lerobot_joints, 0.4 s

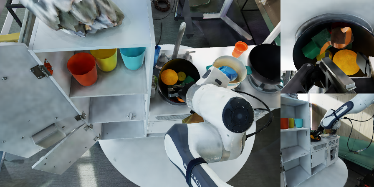R joints -46 11 51 -121 -6 167 -7, 706 59 53, 60 15 -79, -21 98 3, 51. Camera 364 201 682, 45 1 -89, 1 -100 0
{"j1.pos": -45.6, "j2.pos": 10.8, "j3.pos": 50.5, "j4.pos": -120.7, "j5.pos": -5.6, "j6.pos": 166.9, "j7.pos": -6.6, "grip.pos": 58}

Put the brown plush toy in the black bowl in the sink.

{"j1.pos": -51.8, "j2.pos": -12.5, "j3.pos": 54.8, "j4.pos": -127.1, "j5.pos": 34.6, "j6.pos": 154.8, "j7.pos": -35.6, "grip.pos": 58}
